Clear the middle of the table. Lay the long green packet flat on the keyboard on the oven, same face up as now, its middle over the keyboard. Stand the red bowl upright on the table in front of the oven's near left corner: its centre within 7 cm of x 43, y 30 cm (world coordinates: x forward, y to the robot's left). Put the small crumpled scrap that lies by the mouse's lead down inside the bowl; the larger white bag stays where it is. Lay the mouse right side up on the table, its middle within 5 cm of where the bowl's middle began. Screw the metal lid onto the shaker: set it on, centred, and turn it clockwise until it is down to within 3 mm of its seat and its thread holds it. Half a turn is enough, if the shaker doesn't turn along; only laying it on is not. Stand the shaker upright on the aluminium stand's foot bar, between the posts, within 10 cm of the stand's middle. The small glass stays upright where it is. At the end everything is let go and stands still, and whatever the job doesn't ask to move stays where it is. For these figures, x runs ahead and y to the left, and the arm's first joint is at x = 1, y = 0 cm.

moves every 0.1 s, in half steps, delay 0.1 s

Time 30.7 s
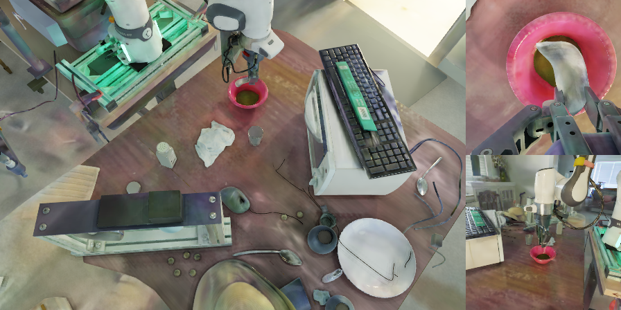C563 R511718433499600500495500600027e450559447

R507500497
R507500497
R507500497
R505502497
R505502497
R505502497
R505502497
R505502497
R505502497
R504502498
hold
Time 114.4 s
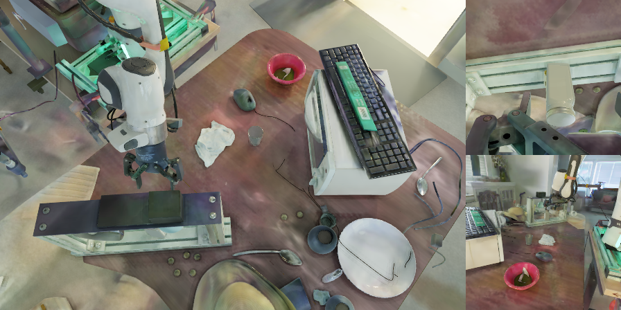C563 R444703324496589455600500490088e439564424

R495492522
R495494522
R493494523
R493494523
R493494523
R493494523
R493494523
R496492520
R496492515
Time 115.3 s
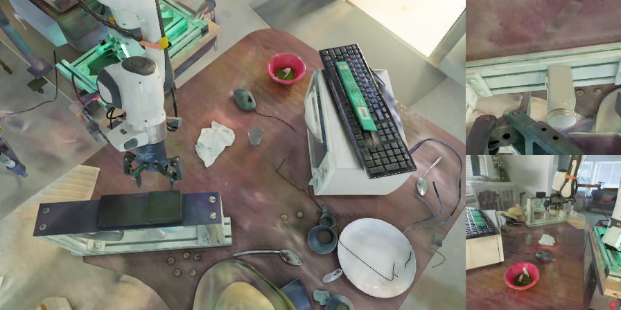C563 R444703326495590456600500491088e438564424

R498494510
R500498504
hold
hold
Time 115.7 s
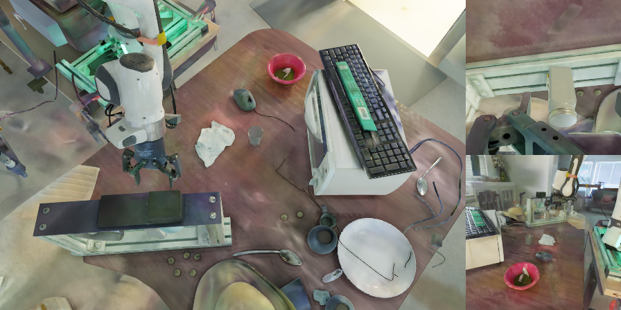C563 R443701327496590457600500490088e437563426

hold
hold
hold
hold
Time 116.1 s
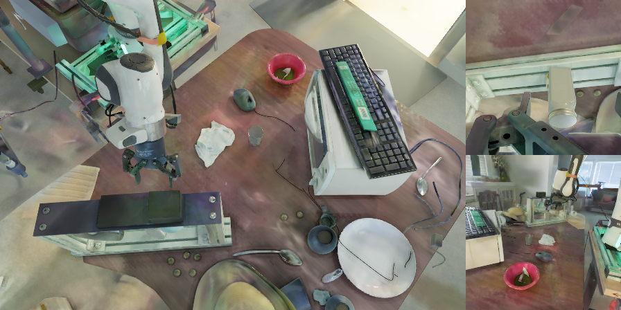C563 R443702327496590457600500490088e437563426

done
